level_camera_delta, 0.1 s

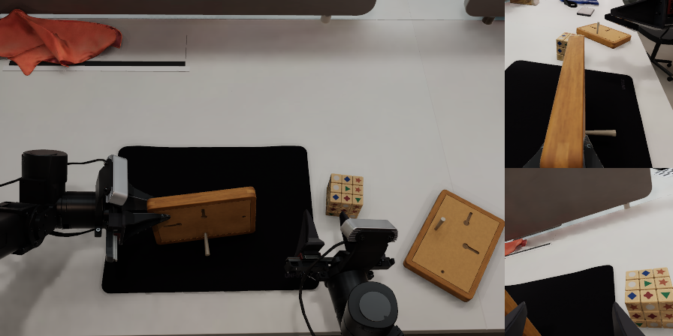R 133 724 329, -19 12 97, 93 35 14, 61. L -125 756 355, 96 24 12, 15 -9 -98, 21. Camera 857, 2 87 50, 100 -3 0

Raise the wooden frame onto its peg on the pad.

R507496501503498504501 L503498490515499503479
